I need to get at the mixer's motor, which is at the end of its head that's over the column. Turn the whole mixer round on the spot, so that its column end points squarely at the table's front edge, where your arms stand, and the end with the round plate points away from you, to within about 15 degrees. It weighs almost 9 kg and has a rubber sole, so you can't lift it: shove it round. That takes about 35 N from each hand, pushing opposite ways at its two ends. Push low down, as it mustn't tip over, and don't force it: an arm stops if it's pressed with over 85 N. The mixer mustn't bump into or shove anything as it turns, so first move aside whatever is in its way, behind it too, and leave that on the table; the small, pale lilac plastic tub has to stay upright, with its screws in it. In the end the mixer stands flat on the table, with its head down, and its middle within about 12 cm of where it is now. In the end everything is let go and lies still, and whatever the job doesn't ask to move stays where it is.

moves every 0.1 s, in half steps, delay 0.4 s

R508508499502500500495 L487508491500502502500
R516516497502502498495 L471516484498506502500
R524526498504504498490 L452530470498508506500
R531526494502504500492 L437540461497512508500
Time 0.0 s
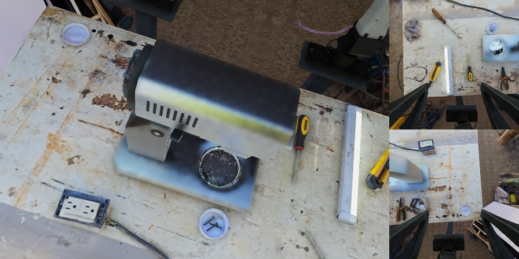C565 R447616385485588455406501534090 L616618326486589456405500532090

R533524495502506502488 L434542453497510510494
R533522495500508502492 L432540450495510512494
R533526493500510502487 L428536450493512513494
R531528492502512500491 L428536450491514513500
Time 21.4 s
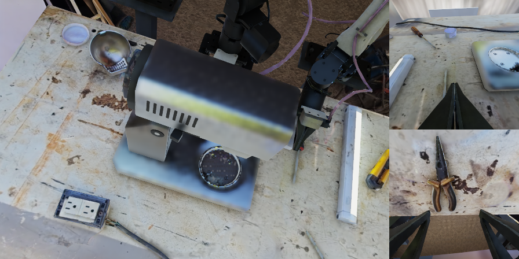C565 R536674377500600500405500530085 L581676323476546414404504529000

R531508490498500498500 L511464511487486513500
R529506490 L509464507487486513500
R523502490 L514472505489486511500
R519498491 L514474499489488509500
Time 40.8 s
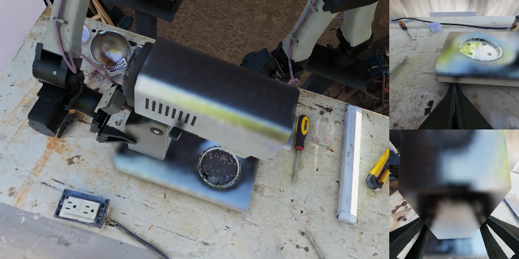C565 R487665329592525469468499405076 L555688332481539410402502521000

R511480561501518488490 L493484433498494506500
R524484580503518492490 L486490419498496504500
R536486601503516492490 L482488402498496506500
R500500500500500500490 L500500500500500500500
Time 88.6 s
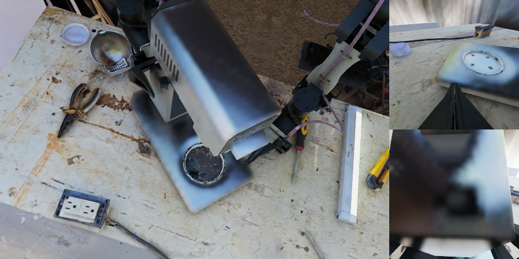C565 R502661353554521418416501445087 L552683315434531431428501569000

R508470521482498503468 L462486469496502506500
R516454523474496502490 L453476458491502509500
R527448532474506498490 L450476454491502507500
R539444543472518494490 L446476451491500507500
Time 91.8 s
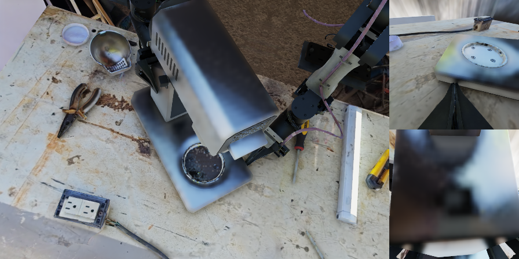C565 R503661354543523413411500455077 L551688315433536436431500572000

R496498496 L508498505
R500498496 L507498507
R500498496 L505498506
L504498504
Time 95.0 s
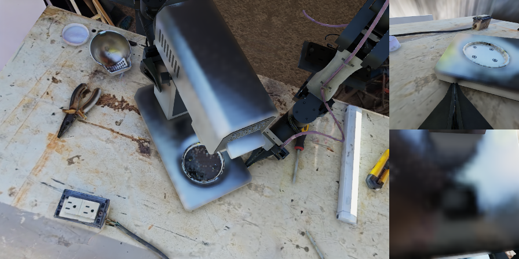C565 R506661354536523410407498462077 L551688314431537438433500574000

R492500499500504500469
hold
hold
R502498504 L489486487496500504500
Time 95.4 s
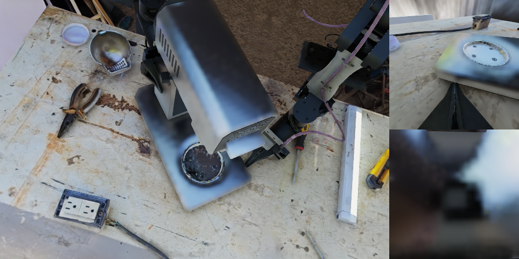C565 R506661354539523411409499459076 L551688315431537438433500574000

R505494510 L478474480494502505500
R509490515498502498490 L468466475491502507500
R509486519496504496490 L462460473489502509500
R512482523495502494490 L455452466487504511500
R516478527493502491490 L447440462483504515500
R531474537493516491490 L437440457485504515500
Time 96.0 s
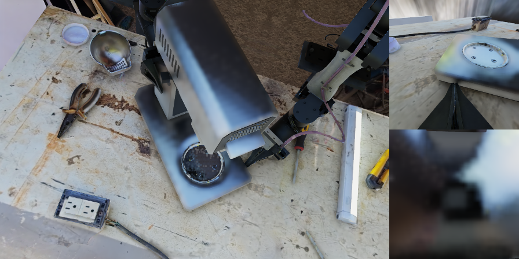C565 R506661354539523411409499459076 L551688314431537438433500575000

R546472546491530489490 L428442452485504513500
R548474552493534487490 L418442447485504513500
R500500500500500500490 L500500500500500500500
R500500500 L500500500
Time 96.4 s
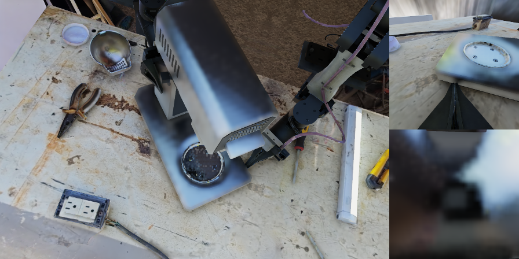C565 R506661354538523411408499460076 L551688314431537438433500574000

R504494500 L496496502
R500494500500506502490 L490498497
R496494500500508502490
R496494500500508502490
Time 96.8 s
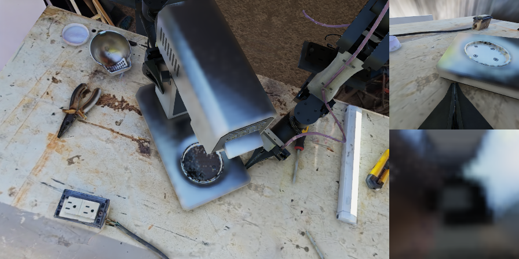C565 R507661353539523411408500460076 L552688314431537438433500574000

R496494500500508502490
R496494500500508502490
R496496500500508502490
R496496500500508502490
R496494500498508502490
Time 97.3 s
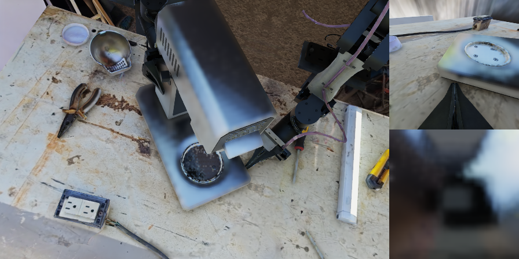C565 R507661353540523411409500459076 L552688314431537438433500574000

R498494500498510502514 L490494497500504500500
R498494500498512502511 L485488493498508502500
R487504515500508502509 L487488493498508502500
R479512536502496502500 L490490495498506502500
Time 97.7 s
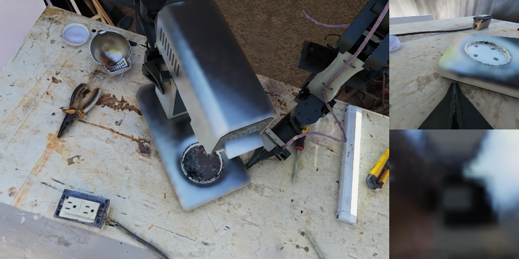C565 R507661353540523411409500459076 L552688314431537438433500574000

R478516544502492502500 L496490498
R480516545502490502500 L496488498
R487510531500492502500 L496490498
R492506523498492504500 L496488498
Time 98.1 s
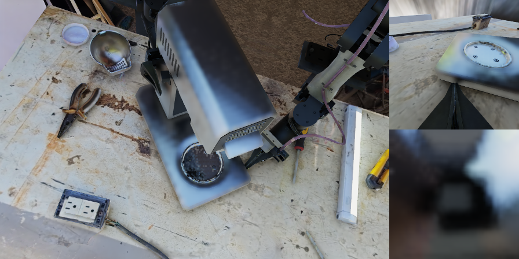C565 R506661353535524409407499464086 L551688313430538439434500575000

R495504518498494504460 L494488498
R495504518498496504460 L494490500
R489500517496500504470 L485484493496504506500
R492496521494500502469 L477478488491504507500
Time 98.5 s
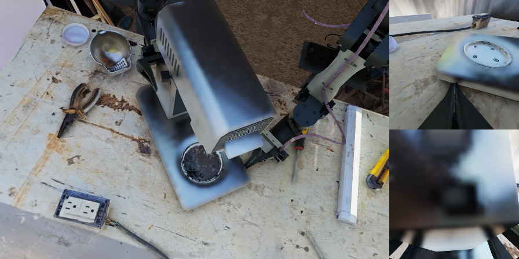C565 R504663356538525411408502462086 L551689313430538439434500575000

R496492526492500499469 L467470481489504509500
R500488530490498499490 L460462475487504511500
R503482534488498499490 L450456470485504513500
R507478541486498497490 L441448465483506515500
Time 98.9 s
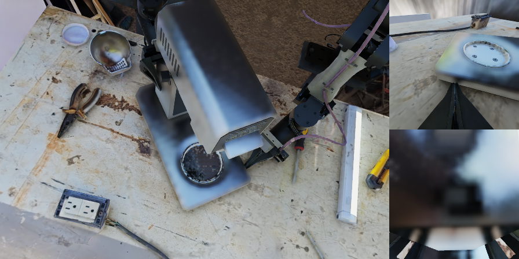C565 R505663357540525412409502459076 L551688313430538440435500576000

R522474550484512495490 L433448460483506515500
R538468557483526493490 L423450458483504515500
R500500500500500500490 L500500500500500500500
R500500500500500500490 L500500500
R496500496500486498490
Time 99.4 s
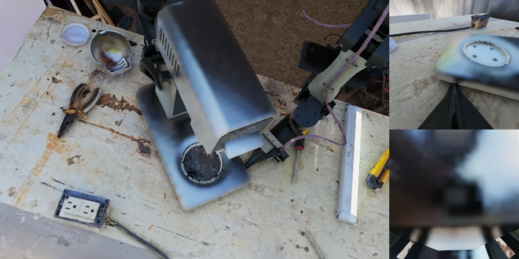C565 R505663357539525411408501460076 L551689313429538440435500576000

R498500496500488498490 L504500496
R496500496500492498490
R496500498500494498490
R496500498
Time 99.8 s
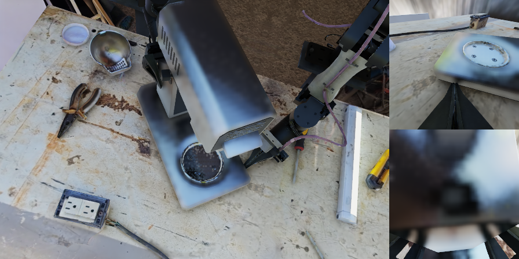C565 R506663357533524409406499465077 L550688314429539441436500577000

R502486500496496500490 L491480483494494505500
R506470500492496499490 L478458468485488513500
R510456503488496501490 L469442459481490516500
R512442505484496501490 L460426451476492520500
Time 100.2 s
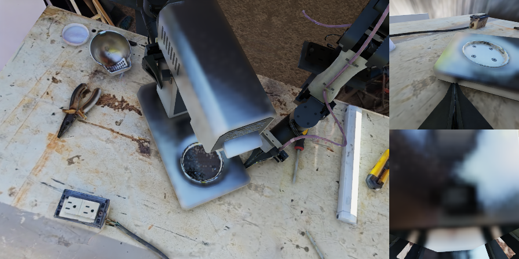C565 R506663357535525410407499464076 L550688314429539441436500577000

R511428507478496500490 L452412446472492524500
R513414507472496500490 L443398439470494528500
R536418525470500498490 L439398437470494528500
R561422541468502493490 L433398434470494528500
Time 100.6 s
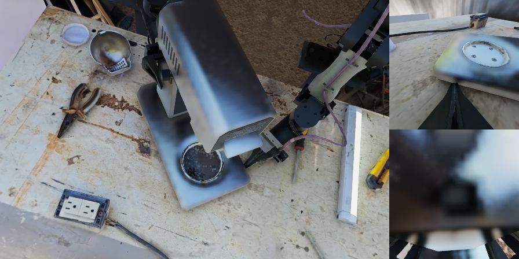C565 R506663357535527410407499463076 L550689314429539441436500577000

R500500500500500500490 L500500500500500500500
R500500500 L500500500
R491498491500492498490
R496496494498492498490 L504500496
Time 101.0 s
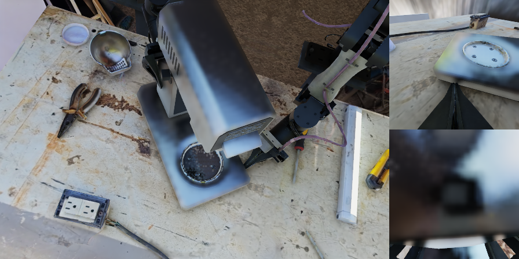C565 R506663357533531411406499465076 L550688314429539441436500577000

R496496494498494500490
R496496494498494500490
R496496494
R502482496494496500490 L489480481492496505500
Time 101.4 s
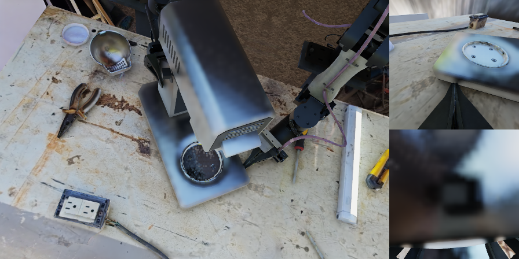C565 R507663358532531411406499466076 L550688314428539442437499578000

R508466497490498499490 L479460464485492511500
R512450497486498499490 L469446457481494515500
R516436497484498499490 L460430449476496518500
R514422497478498496490 L450416446474498522500
R518408497472498496490 L441402439470498526500
R543412514471502490490 L435404437470498524500
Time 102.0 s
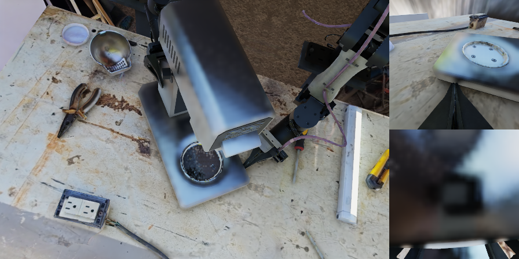C565 R507663358532533411406499466076 L550688314428539442437500577000

R568416532471506486490 L431404434470498524500
R500500500500500500490 L500500500500500500500
R500500500500500500490 L500500500
L508498503
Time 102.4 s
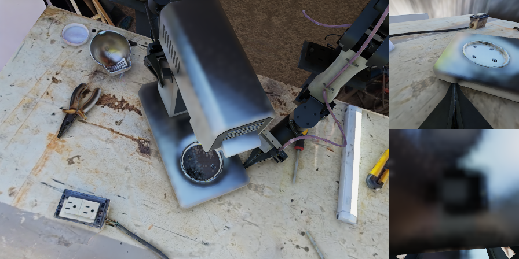C565 R507663358530537412406499467077 L550689314428539442437500577000

L508498503
R504486498498500500490 L497478486492498505500
R510470499494502498490 L484460471485496511500
R514456497492502497490 L473446464481498515500
R514442495486502495490 L461432457476498518500
R518428495482502495490 L454418450472500522500
R522414496477502492490 L444404445468500524500
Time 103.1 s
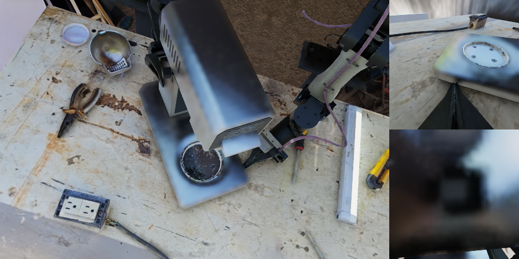C565 R507663358529538412405498468077 L550688314428539442437499578000

R547416510477508486490 L438404445468502524500
R500500500500500500490 L500500500500500500500
R500500500500500500490 L500500500
L508498503
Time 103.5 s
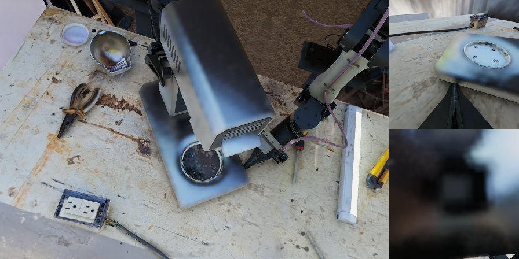C565 R507663358529542414405499468077 L550688313428539442437499578000

L508498503
R500500500500496500514 L512496501498502500500
R500502500500492500513 L512494501498504502500
R500502500500484500512 L516490497496506502500
R508502505500476500500 L518488495496504502500
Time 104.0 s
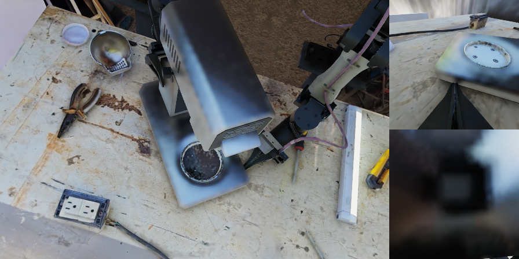C565 R507663358528543414405499468077 L550688313428539442437499578000

R505518512488478495500 L514490497
R499532518477482490500 L510490499496504500500
R494538522471486490500 L504492500
R492530525471490490500 L500494498
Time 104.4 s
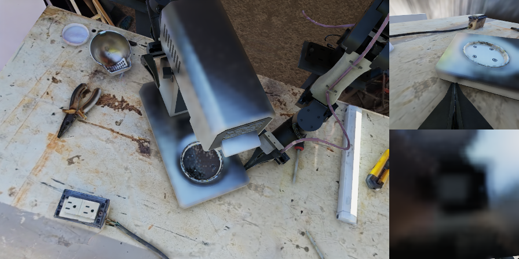C565 R506663358529543414405500468089 L551688313426538444439499579000

R497492514470494494500 L498496496
R497486512480496496500 L496498494
R497482512486496499460 L496498494
R497484510488496499460 L498500496
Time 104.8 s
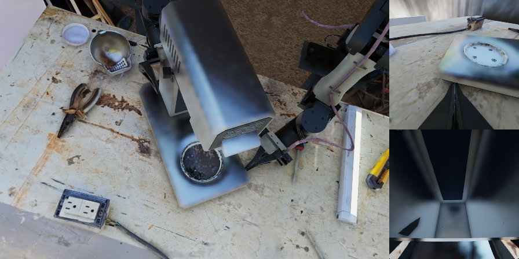C565 R505670359536537414407503462089 L552687312425537445441500581000

R491466507480500502469 L486498495500500500500
R497446510472498502468 L475492492498502502500
R503426514462496503468 L463488489496504504500
R509406517454494504490 L451480486494506505500
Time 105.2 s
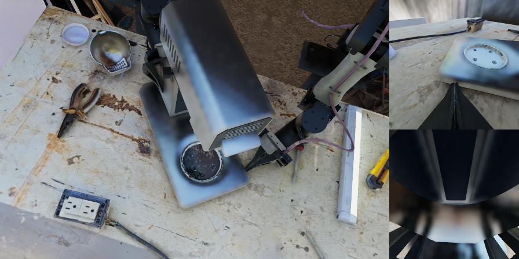C565 R507670360540530413409503459077 L551686312425536445441501581000

R527408532456500500490 L441478483492506505500
R546410548458504499490 L431476480491506507500
R552410556458506497490 L420474477491506507500
R500500500500500500490 L500500500500500500500
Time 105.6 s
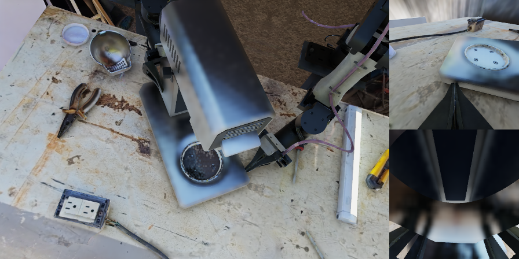C565 R507670360539530413409502459077 L551687311425537445441501581000

R500500500 L500500500
R495498492500490498490 L500498506
R501498492500488498490 L500498506
R500498494500488500490 L500498506
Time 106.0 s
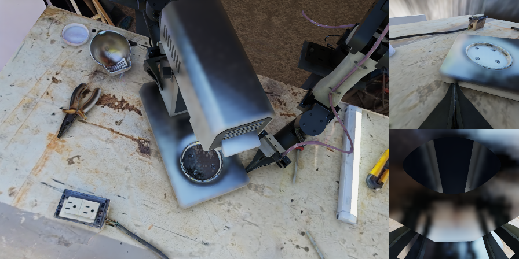C565 R507670360532529410406499467076 L551687311426538445440500580000

R502498494498490500490 L500498504
R502498494498492500490 L500498504
R502498494498492500490 L500498504
R500498494498494500490
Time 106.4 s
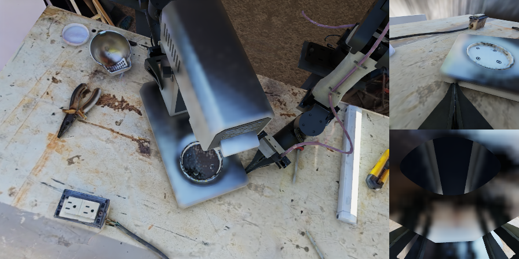C565 R507670360532529410406499467076 L551687310426539445440500580000

R500498494498494500490
R500498494498494500490
R500498494498494500490
R500498494498494500490
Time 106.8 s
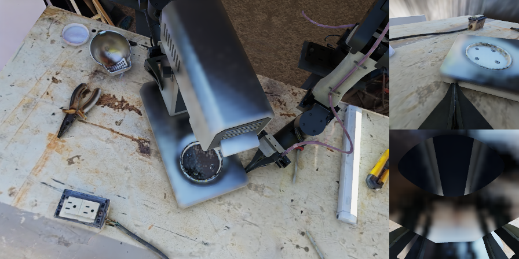C565 R507670360532529410406499466076 L551687311425538445441500581000

R506476496488494499490 L484492499498504502500
R510454499478494500490 L466480497493508507500
R514434501470494500490 L452470494489510509500
R518414503460494497490 L439460491487512511500
R537414517462500495490 L427460486487510511500
R556414533462504493490 L417460481487510511500
R565414543463506489490 L405460478487510511500
R500500500500500500490 L500500500500500500500
R500500500 L500500500500500500500
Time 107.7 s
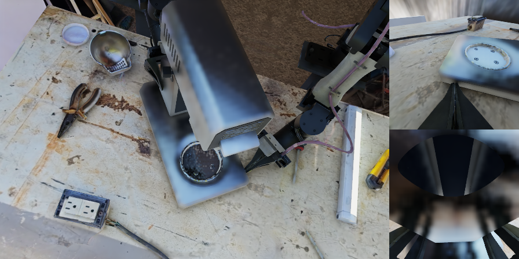C565 R507670360532529410406499467076 L551687311425538445441501581000

R504496496 L485484491496502504500
R502498496 L485488489
R498498496
R502498496
